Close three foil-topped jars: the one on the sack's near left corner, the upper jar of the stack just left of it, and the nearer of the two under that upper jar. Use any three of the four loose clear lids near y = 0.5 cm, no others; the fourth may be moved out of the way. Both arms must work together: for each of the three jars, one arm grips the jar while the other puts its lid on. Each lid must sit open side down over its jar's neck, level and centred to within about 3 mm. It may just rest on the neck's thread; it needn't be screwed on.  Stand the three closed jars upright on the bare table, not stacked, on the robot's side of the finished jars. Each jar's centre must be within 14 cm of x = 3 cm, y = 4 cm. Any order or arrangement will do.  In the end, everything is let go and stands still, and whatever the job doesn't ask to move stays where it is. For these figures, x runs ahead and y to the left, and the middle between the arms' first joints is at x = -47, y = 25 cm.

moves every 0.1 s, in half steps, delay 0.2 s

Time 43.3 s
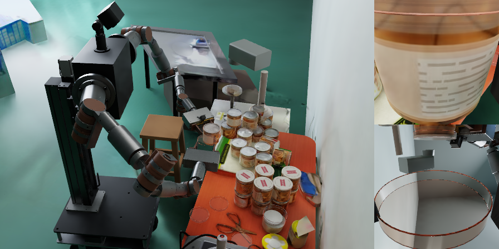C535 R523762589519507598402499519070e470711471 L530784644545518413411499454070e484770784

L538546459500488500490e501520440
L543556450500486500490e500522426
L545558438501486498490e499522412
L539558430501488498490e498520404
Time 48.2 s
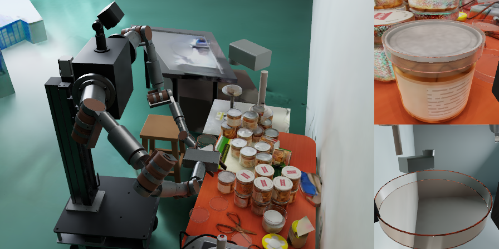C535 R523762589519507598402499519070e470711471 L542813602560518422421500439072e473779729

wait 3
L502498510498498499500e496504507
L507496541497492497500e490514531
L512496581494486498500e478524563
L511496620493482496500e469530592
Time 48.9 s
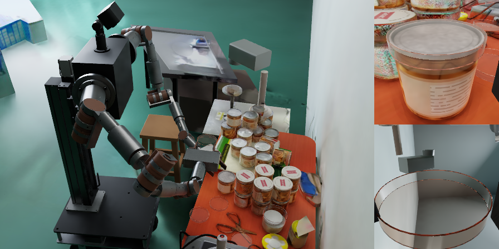C535 R523762589519507598402499519070e470711471 L543813605562517423422500438072e472780732

L508492647494478495500e460528611
L500488669497474495500e452522627
L489484675498474496500e448510632
L478480676497476500500e445500635
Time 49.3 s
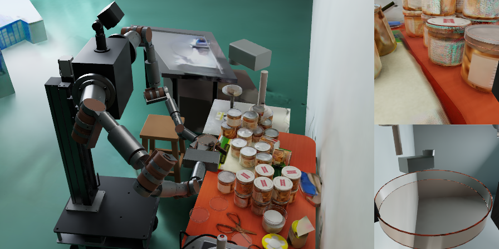C535 R523762589519507598402499519070e470711471 L546809632573510433433500426072e465785752

L470482664500478503500e447488626
L467476649503482503500e455480617
L470478621503486505500e463476598
L477484588503490505500e474478570
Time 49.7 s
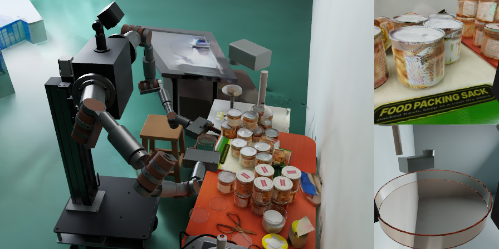C535 R523762589519507598402499519070e470711471 L542804668584509447447499415072e455784778

L484492549502494504500e486486541
L493498518e495494515
L497502503
hold
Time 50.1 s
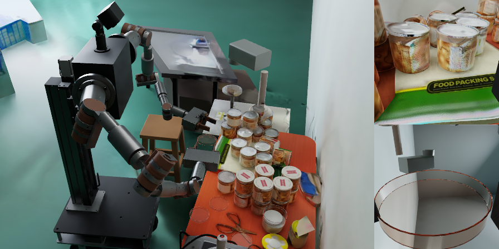C535 R523762589519507598402499519070e470711471 L538801684588512453453499412072e450781791

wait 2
L520496535502496501500e513486525
L563486607503488505500e537454571
L589470651505482507500e552428600
L570466621505486504500e543434579
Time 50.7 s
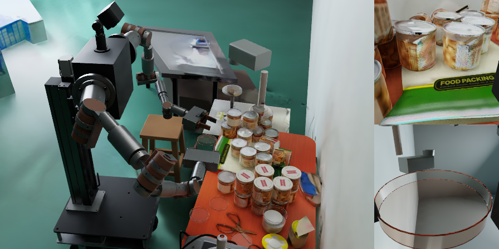C535 R523762589519507598402499519070e470711471 L541801691588514456455499411072e452778795

L528484548e518470534
L506496508
hold
hold
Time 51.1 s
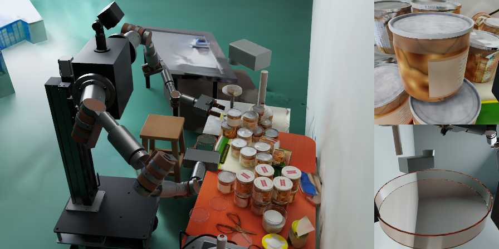C535 R523762589519507598402499519070e470711471 L553795711592517464463500407072e459769808

hold
L517516496500494500500e503514481
L544546485500486500500e508538441
L546548477500486500500e509542431
L523520485500494500500e506520466
L504502495
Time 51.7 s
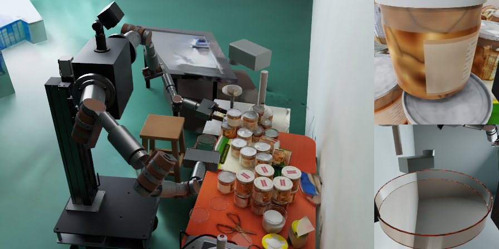C535 R523762589519507598402499519070e470711471 L557802708593518469468500405072e460772802

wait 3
L506500500
L508498499
L506498500
L506500500
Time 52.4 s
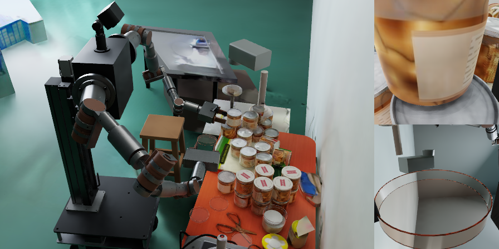C535 R523762589519507598402499519070e470711471 L560803707594518470470500405072e460775798

L507500501
L506498500
L504498498
L504500498
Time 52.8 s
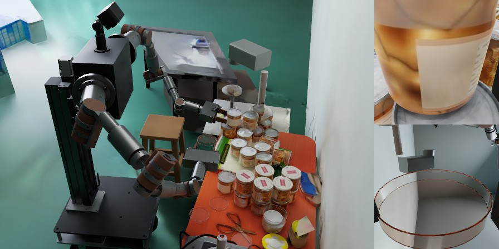C535 R523762589519507598402499519070e470711471 L561803707594517471470500405072e461774798

L506500500
L504498501
L504498501
L504500498
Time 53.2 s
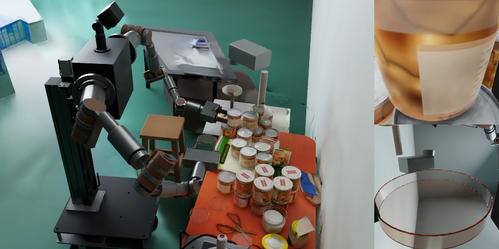C535 R523762589519507598402499519070e470711471 L562803707594518471470500405072e462774798

L506500500
L506498500
L506498500
L506498500
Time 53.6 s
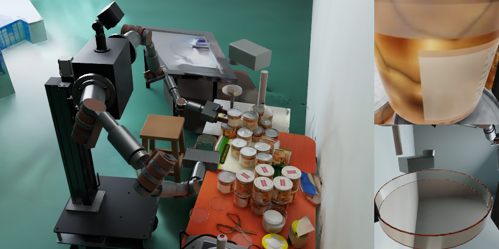C535 R523762589519507598402499519070e470711471 L563803707594518471470500405072e463774797

hold
hold
hold
hold
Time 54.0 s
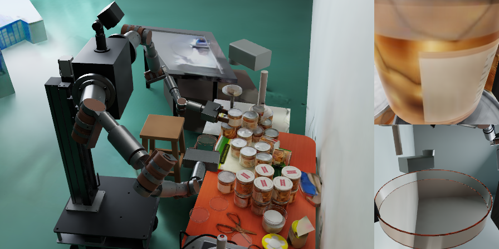C535 R523762589519507598402499519070e470711471 L564802707594518471470500405072e463774797

hold
L500500500500500500485
L500500500500500500485
L500500500500500500487
L500500500500500500487
L500500500500500500487
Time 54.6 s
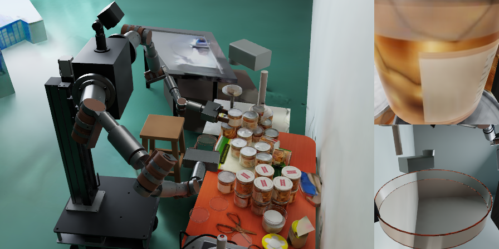C535 R523762589519507598402499519070e470711471 L564802707594518471470500405071e463774797

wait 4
L497488500
L494478500
L493474502
L493474502
L496474502
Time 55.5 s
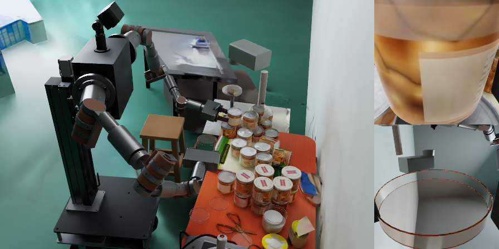C535 R523762589519507598402499519070e470711471 L563800707594518470470499405071e463774798

L494474500
L493472502
L495474503
L497488500
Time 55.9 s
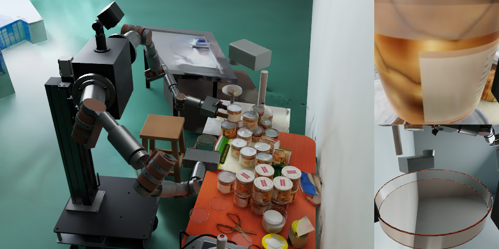C535 R523762589519507598402499519070e470711471 L562794707594518470470499405071e463773800

hold
hold
hold
R502502510500498500500e509504508
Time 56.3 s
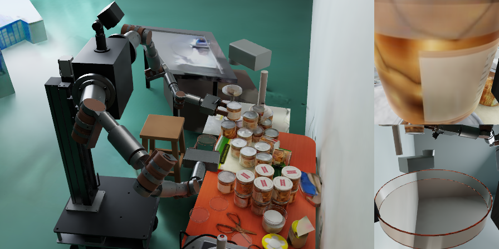C535 R523762589519507598402499519070e470711472 L562791707594518470470499405071e463772801

R513512535502494501500e532512530
R524520568502488501500e559522561
R527524597502484501500e576526586
R529522614502482501500e580524606
R524516623500482500500e574520614
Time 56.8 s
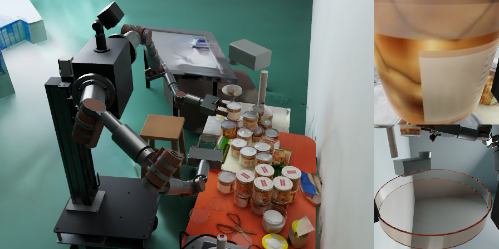C535 R527765598513507599401498513070e478714480 L561792707594518470470499405071e464772800

R516508619500482497500e562514609
R507500599501484496500e545510592
R502498562501490498500e526504559
R499500526e510500522
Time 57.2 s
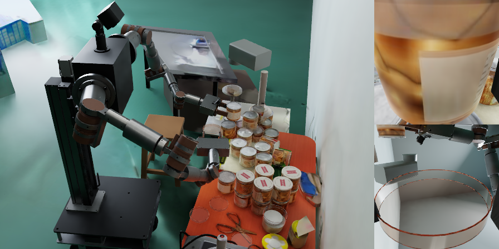C535 R532768622501506600400499501070e492718501 L561792707594518470470499405071e463772800

R499500504
hold
hold
hold
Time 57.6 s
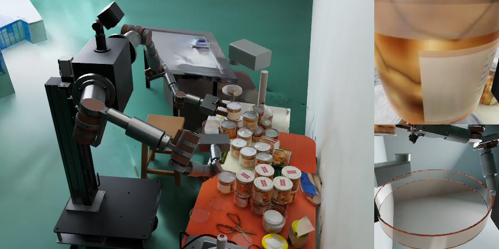C535 R532768628497506600400499497070e495718508 L561792707594518470470499405071e464772800

hold
L493498484500504500490e501500498
L478494455500516500490e503500497
L475492452500518500490e503500500
L487496478500508500490e503500500
L497500495
hold
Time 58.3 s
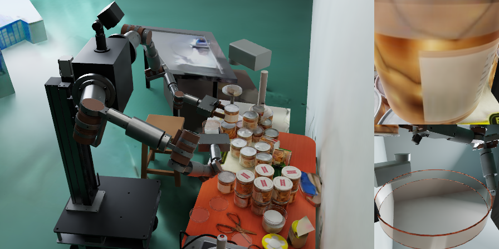C535 R532768628497506600400499497070e495718507 L558791700591518462461500408071e464772800

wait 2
L496502483500504500490e504500495
L485502437500520503490e516502485
L467498382502538504490e532504472
L449492345502550504490e545504460
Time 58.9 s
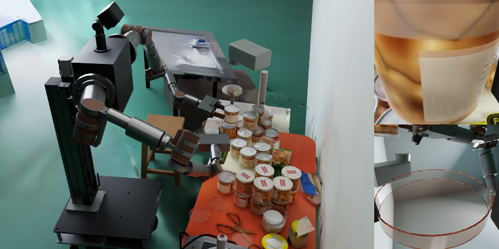C535 R532768628497506600400499497070e495718507 L557791697589519459458500409071e466772799

L427480330499556502490e552502452
L414468336497558500490e553498451
L411464358497554497490e549496455
L424468398497542495490e538494464
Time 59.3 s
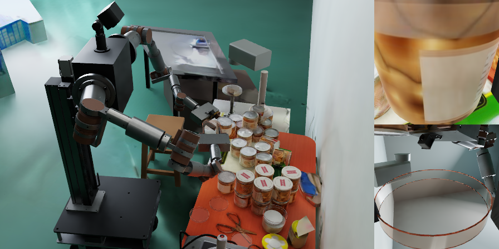C535 R532768628497506600400499497070e495718507 L544789664566521428427499432071e474773791

L453480441498526496490e523496480
L484490479498510499490e508498491
L498496496
L500500500
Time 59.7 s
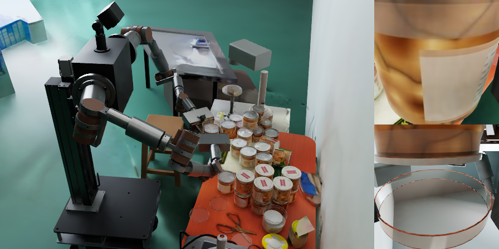C535 R532768628497506600400499497070e495718507 L530783645545518412411500455071e481772785

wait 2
R502504501
R502508504503500500500
R500508506
R500508503
R500506503
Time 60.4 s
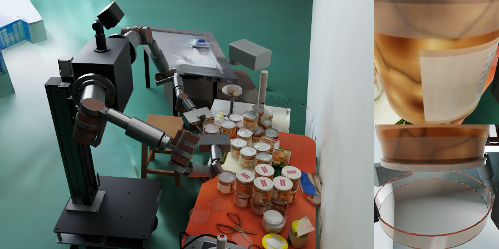C535 R532769628497505600400499497070e495719508 L530783644545518412411500455071e481772785

R500504503503500500500
R500504503
R500506503e503498508
R499504504e505496510
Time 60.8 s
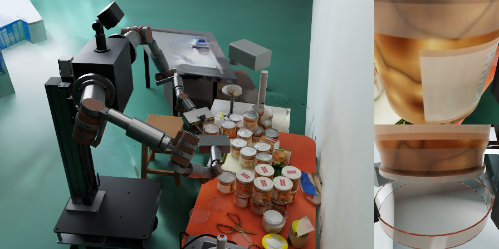C535 R532770628497504600400499497070e495721509 L530783644545518412411500455071e481772785

R497506503502500501500
R500504503
R502504501
R500504503
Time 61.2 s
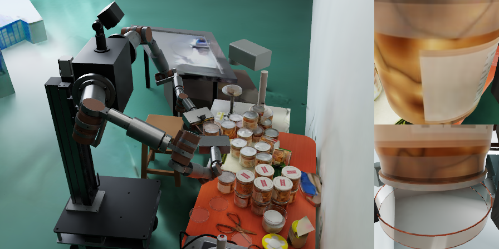C535 R533771629498503600400499498070e495721510 L530783644545518412411500455071e481772785

R500504503503500500500
R500504503
R500504503
R499504502
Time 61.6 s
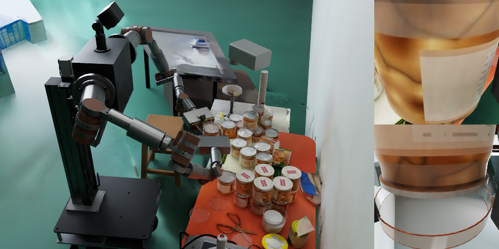C535 R533772629498502600400499498070e495722511 L530783644545518412411500455071e481772785

hold
hold
hold
hold
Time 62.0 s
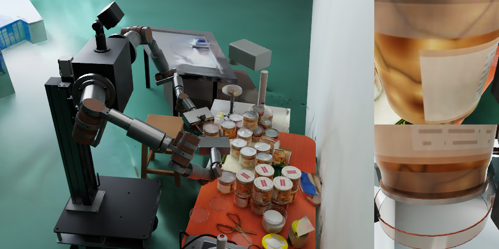C535 R533772630498501600400499498070e495723512 L530783644545518412411500455071e481772785

R500502503
R500502506
R499500504
R500500503
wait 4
R500500500500500500514
hold
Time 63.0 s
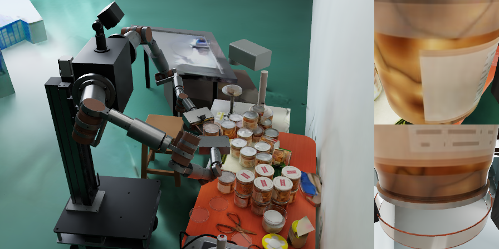C535 R533772630497501600400499497070e495723512 L530783644545518412411500455071e481772785

hold
hold
hold
hold
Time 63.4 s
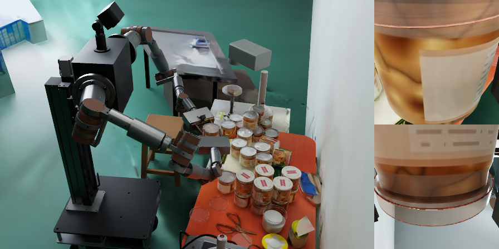C535 R533772630497501600400499497071e495723512 L530783644545518412411500455071e481772785

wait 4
R503516463497500500500e494500482
R506542392490500499500e483490449
R505546380489500498500e481486442
R502524439493502499500e491494471
R502506489
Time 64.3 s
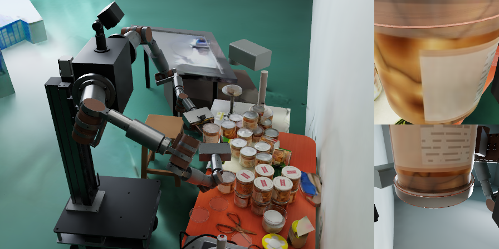C535 R533777617497505600400499498071e493723507 L530783644545518412411500455071e481772785

hold
hold
hold
R500486513497498500500e507486504
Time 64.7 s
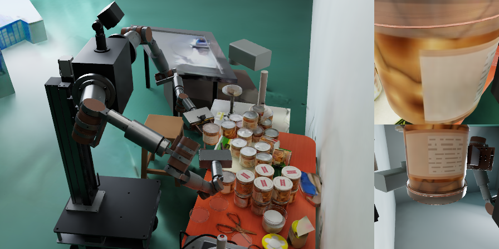C535 R533779612498507600400499498071e492720504 L530783644545518412411500455071e481772785

R500456540487496502500e519444508
R495426564477494502500e529398515
R487412568472496499500e527374518
R483422551471498497500e515378513
R484446528481498497500e505416510
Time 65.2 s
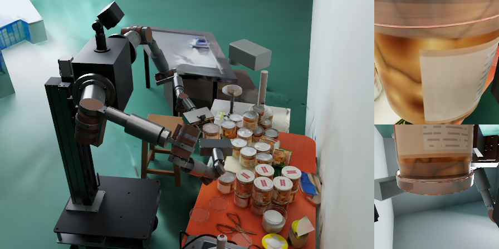C535 R533770622496520598400497496071e496709505 L530783644545518412411500455071e481772785

R494478510493500499500e502466504
R499496502
hold
hold
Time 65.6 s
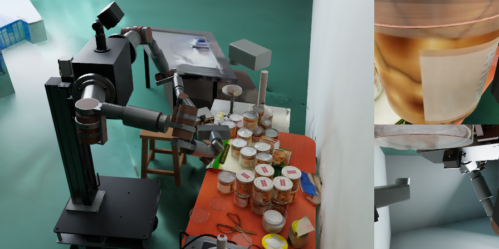C535 R531761627496531595400497496071e498693507 L530783644545518412411500455071e481772785

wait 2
R498502514493500499500e504486514
R493506539480502496500e511460536
R490504542478502495500e510454540
R492498522490500497500e505474522
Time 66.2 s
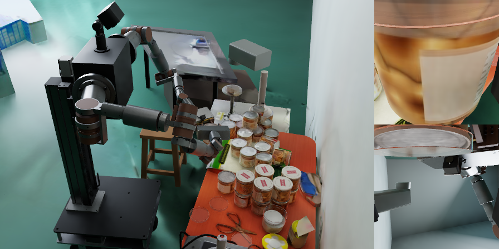C535 R530763629497536593400497497071e498692509 L530783644545518412411500455071e481772785

R496498505
hold
hold
hold
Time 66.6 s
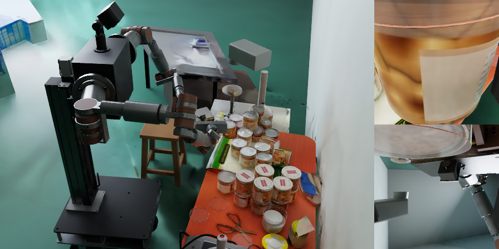C535 R528763634497542591400499497071e499687514 L530783644545518412411500455071e481772785

R500502500500500500484
R500506500500500500484
R500508500500500500478
R500508500500500500482
R500506500500500500477
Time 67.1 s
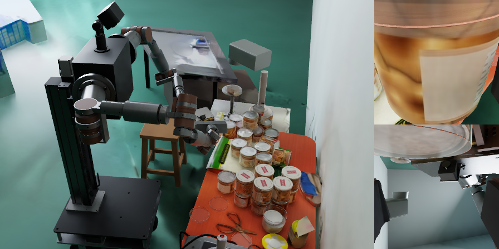C535 R528763634497542591400499497051e499687514 L530783644545518412411500455071e481772785

R500506500500500500482
R500508500500500500480
R500508500500500500483
R500514500500500500493
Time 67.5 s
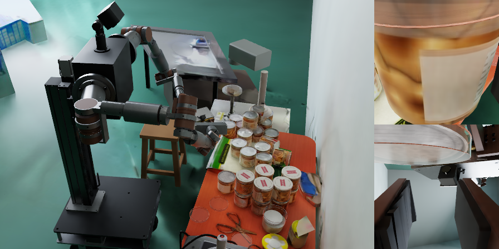C535 R528765634497542591400499497019e499688514 L530783644545518412411500455071e481772785

R500522500
R507520498
R515514497e505500515
R521506497e504494520
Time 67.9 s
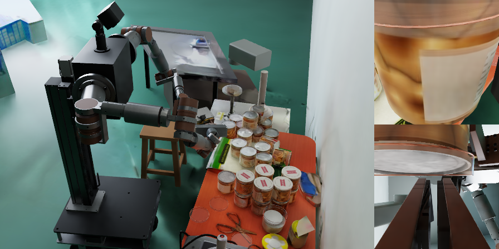C535 R529768633498542591400499498003e500690514 L530783644545518412411500455071e481772785

R524502497
R526502501
R523502507
R513502506
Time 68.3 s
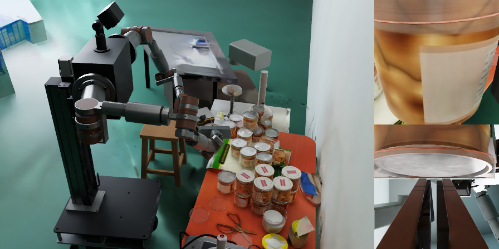C535 R534769633498542591400499498003e501690517 L530784645545518413411499454071e481772785

R510502506
R513502509
R513502509
R508490507500500500506
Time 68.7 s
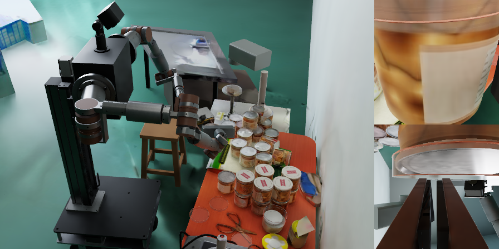C535 R538769634498542591400500498002e501690520 L530783645545518413411499454071e481772785

R505480504500500500506
R504472501500500500540
R503472500500500500540
R500472500500500500540
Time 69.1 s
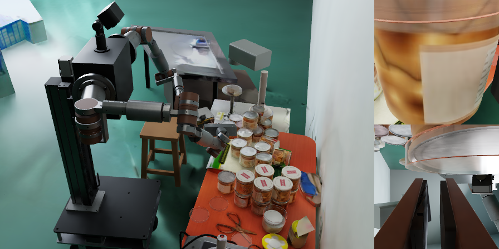C535 R540767635498542591400499498017e502689522 L530783645545518413411499454071e481772785

R500478500500500500526
R500490500500500500510
hold
hold
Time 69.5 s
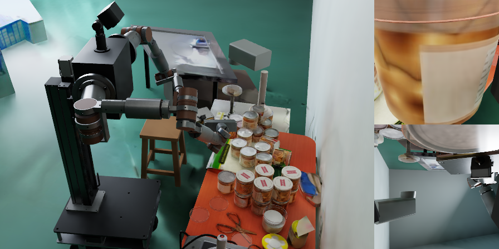C535 R539762636498542591400499498071e501685522 L530783645545518413411499454071e481772785

hold
R497498473506498502500e495512478
R491496424519496506500e487532436
R492500411522496505500e483534430
R501504453509500502500e490518465
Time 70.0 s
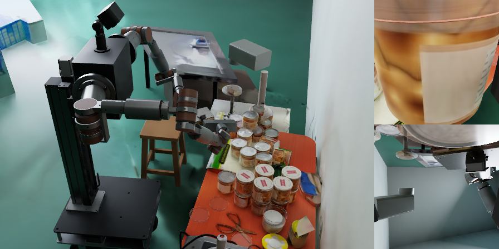C535 R538760632495538592400498496071e501686519 L530783645545518413411499454071e481772785

R502504489
hold
hold
hold
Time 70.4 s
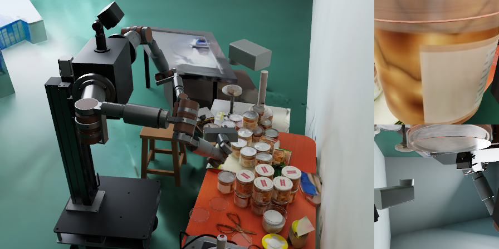C535 R538761622494532595400497495071e499691510 L530783645545518413411499454071e481772785

hold
R497512497506500500500e500520497
R492538488516498500500e498564490
R487570473527500502500e492610482
R483584459531504500500e481628479
R479588451527508499500e473618479
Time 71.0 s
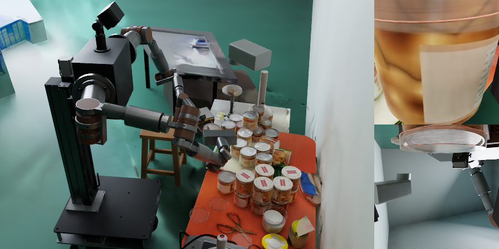C535 R536765621493523597400498493072e498698510 L530783645545518413411499454071e481772785

R482566463517508502500e478578486
R492530485506504502500e490534494
R498508496
R501498498
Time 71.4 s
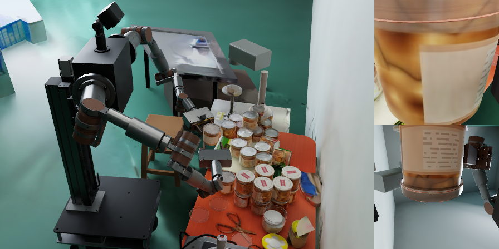C535 R533779613497507600400499497072e494718506 L530783645545518413411499454071e481772785

hold
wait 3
R498474517497498500500e510470503
R493430542490498499500e522412508
R489426541487498500500e520398507
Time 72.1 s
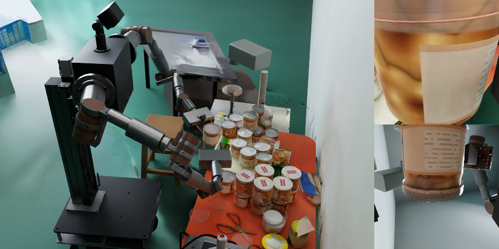C535 R533779613498507600400499498072e494717506 L530783645545518413411499454071e481772785

R493456518493498499500e509444505
R497488503
hold
hold
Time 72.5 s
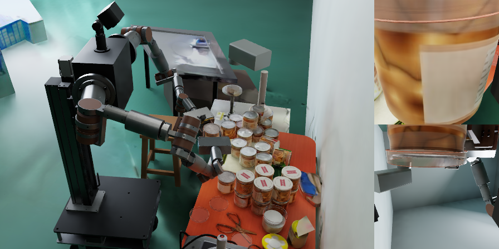C535 R532768619496513599400499497072e497703507 L530783645545518413411499454071e481772785

hold
R500494516497500500500e505486512
R496480547487498500500e516448537
R487468573474498499500e522402564
R481470571464500498500e516374577
R481484547463500497500e504380572
